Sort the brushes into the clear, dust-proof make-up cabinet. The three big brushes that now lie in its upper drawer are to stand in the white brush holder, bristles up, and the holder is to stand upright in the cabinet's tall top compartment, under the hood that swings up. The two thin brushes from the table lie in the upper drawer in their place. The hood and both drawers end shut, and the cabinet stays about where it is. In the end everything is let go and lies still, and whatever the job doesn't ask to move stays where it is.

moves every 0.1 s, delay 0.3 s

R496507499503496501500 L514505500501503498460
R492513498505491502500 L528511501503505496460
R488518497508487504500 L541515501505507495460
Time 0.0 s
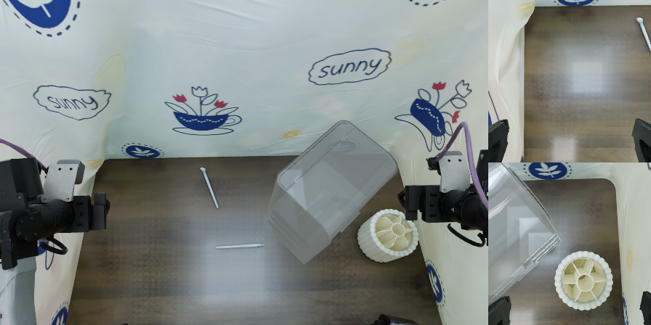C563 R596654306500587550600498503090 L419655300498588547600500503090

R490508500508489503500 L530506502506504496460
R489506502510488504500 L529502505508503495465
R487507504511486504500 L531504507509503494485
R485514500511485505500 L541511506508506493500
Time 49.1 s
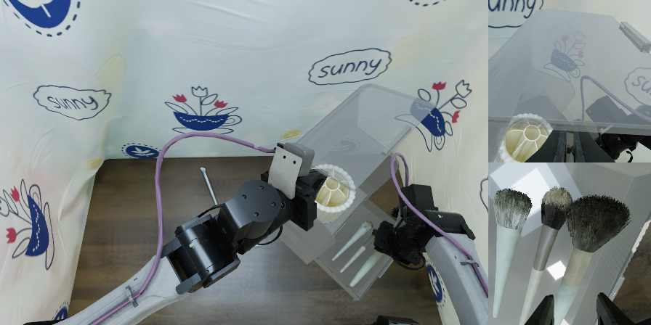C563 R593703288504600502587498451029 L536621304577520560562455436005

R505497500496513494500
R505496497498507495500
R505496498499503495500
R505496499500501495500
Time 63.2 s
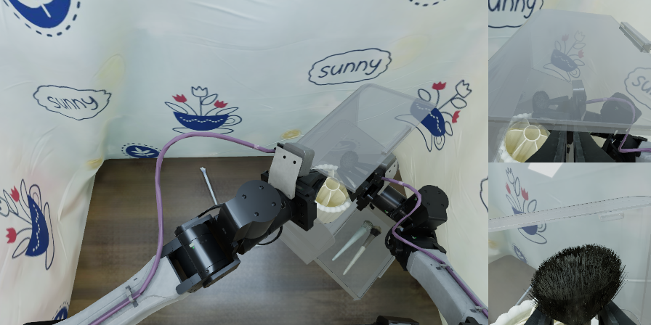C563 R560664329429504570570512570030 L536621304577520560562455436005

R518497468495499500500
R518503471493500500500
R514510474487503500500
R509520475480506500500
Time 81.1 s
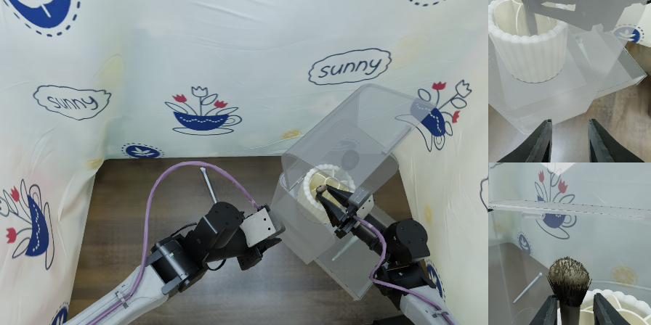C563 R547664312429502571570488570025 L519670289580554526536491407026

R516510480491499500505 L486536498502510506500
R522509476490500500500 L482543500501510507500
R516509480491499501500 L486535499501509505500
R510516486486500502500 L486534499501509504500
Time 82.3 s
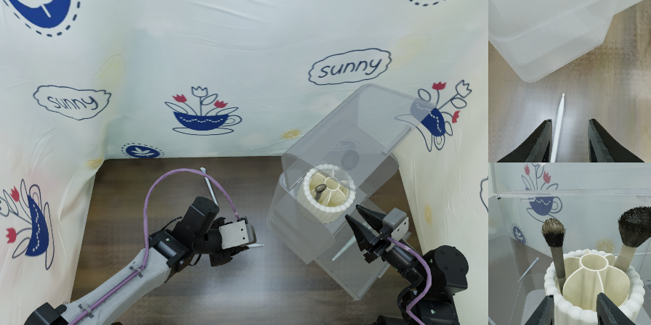C563 R561665300437509577577498564029 L503702291572568513520498402026

R513507498486509505500 L484533497500508503500
R514506498485510505500 L479540498500508504500
R511502498488508504500 L483532496499508504500
R513505497485510505500 L491519494499507501500
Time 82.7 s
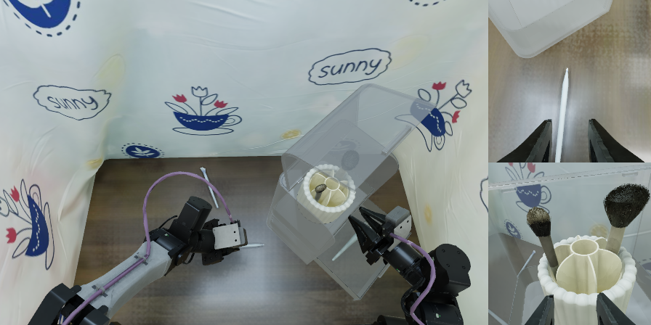C563 R564667300442517580581507558029 L497712293569572510515499401026

R516509496481513506500 L498506493500505499500
R519512496478515507500 L500503493499504499500
R520514496476516507500 L499504492497503499500
R521517495475517508500 L499504492497502499500
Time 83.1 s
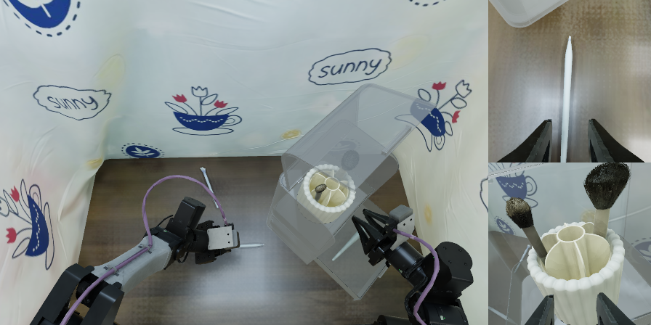C563 R567669300448525582585515550029 L492721294566575507511500401026

R521518494475517508500 L499504492496502499500
R520517494475518507500 L498504492496501500500
R518517494475518507500 L498504494497501500500
R517516494476518507500 L498504495
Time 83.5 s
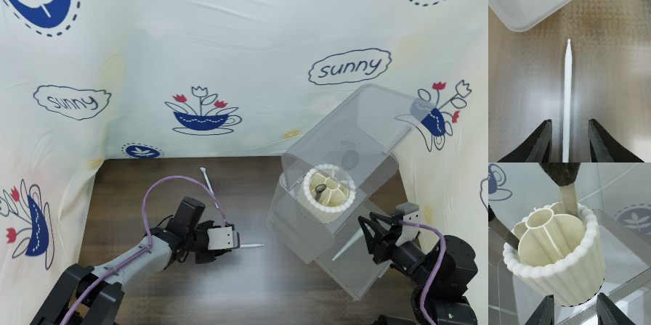C563 R572673300458540582590528533029 L492720293567574507509501400026

R516516493476518507500 L498503496
R513516493476517506500 L499502497
R511515493477517506500
R510515493477517506500
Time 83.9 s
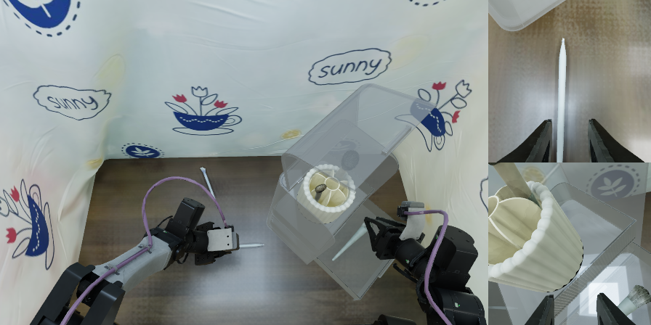C563 R578679300469557577592537509029 L492721292567574505508499400026

R510515492477518506500
R509515493477518505500
R507515493477518505500
R506515493477518504500
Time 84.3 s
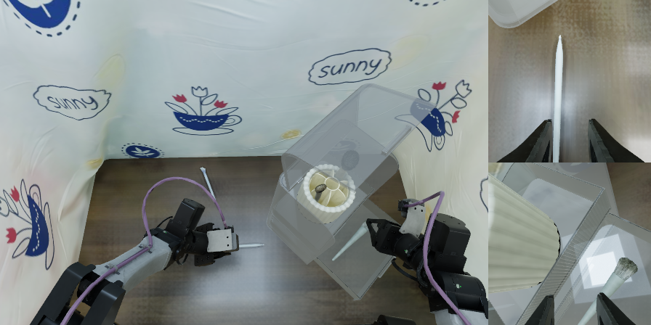C563 R581685300477572566590541486029 L492721292567574504508498400026

R505514493478518504500
R505514494478518504500
R504515493477519504500
R503508493484514503500
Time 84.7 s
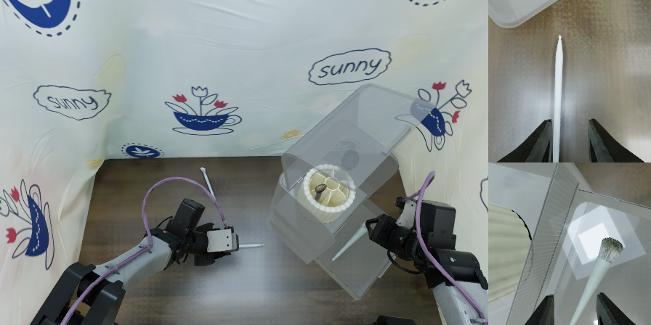C563 R583692300484585550585538464029 L492721292567574504508498400026

R502507492485513503500
R502505492486512502500
R502506494485512502500
R501503493488509502500
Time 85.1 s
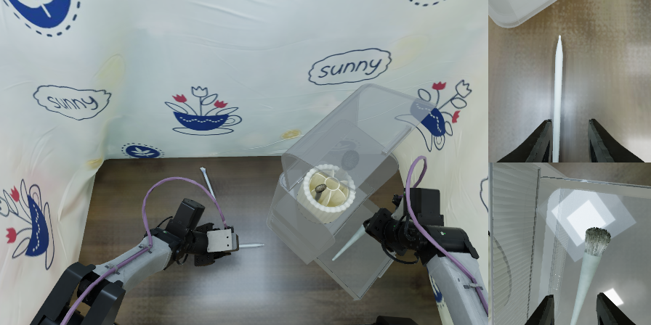C563 R584697300487593535578532446029 L492721292567574504508498400026

R501502492489509502500
R501502492488508502500
R501504493487509502500
R501505493486509502500
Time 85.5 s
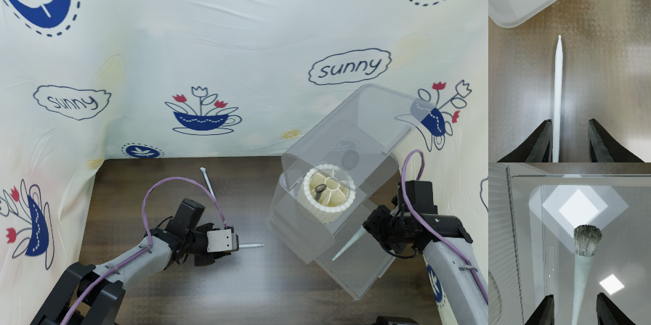C563 R585700300489596526572526436029 L492721291567574504508498400026

R501502492489508502500
R500499492492505501500
R500497491494504501500
R500496492495503501500
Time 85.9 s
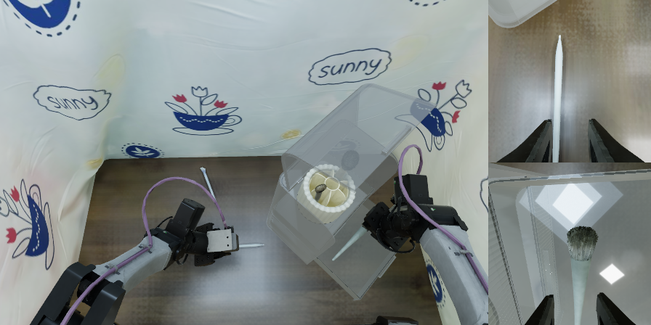C563 R585703301489598518567521429029 L492721291567574504508498400026

R500496492496502501500
R500495492496502500500
R500496493496502500500
R500498494497501500500
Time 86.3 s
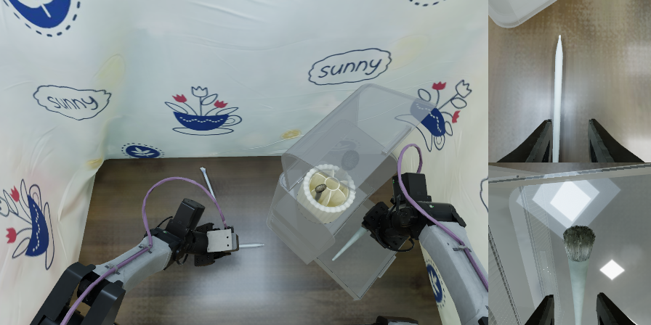C563 R585703301489598516566520427029 L492721291567574504508498400026

R500499496
R500501497
hold
hold
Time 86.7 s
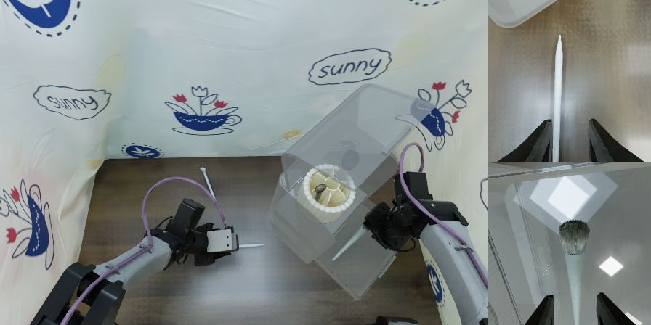C563 R585702299489598514564518426029 L492721291567574504508498400026

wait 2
R500503502 L501501503
R499505503 L502502506500501500500
R498507503 L503503508500502500500
R497509504 L504505510500503500500
R497511504 L505505511500504500500
R497512503 L504504510500504499500
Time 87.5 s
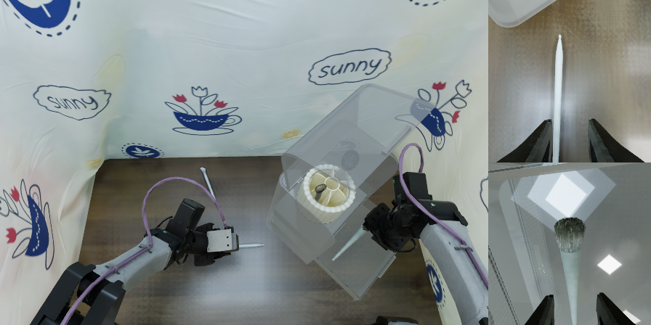C563 R585702299489599512564517425029 L492722292567574504508498400026

R498512501 L504503507500503499500
R498512501 L503502504
R498513500 L504501502
R498514500 L505501503
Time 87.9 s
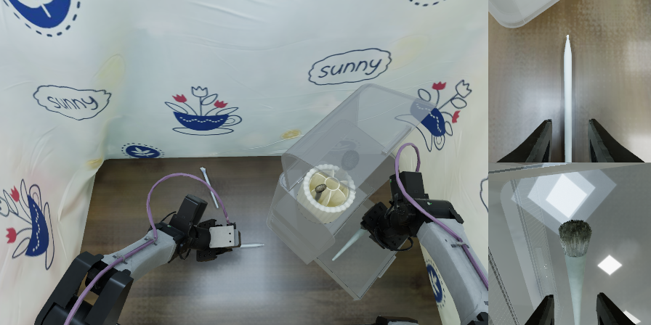C563 R584704300489599513565517426029 L493723295566575503506499400026

R498515500 L506501503
R499515501 L506500504
R499515501 L507500504
R498514501 L507500504
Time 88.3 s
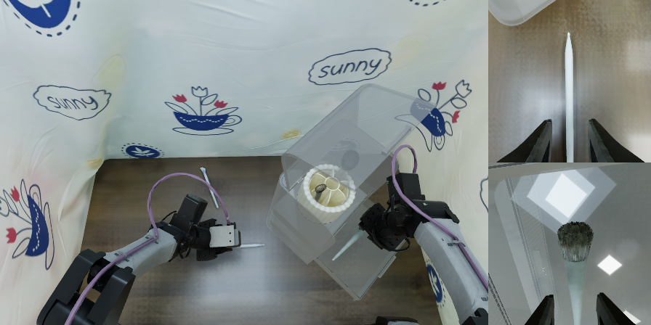C563 R584706300489599512564517425029 L493724295566575503506498400026

R498514500 L507501504
R498514500 L507501504
R498515500 L508501504
R499514500 L508500504
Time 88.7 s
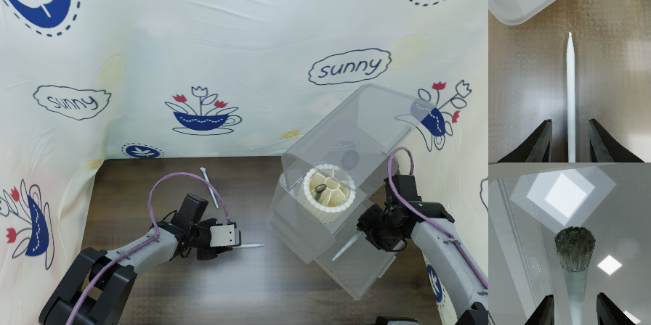C563 R583709300489599512564517425029 L493725295566575502506498400026

R499511500 L510502503
R499509500 L512504503
R499508499 L513506502
R499509498 L512506503
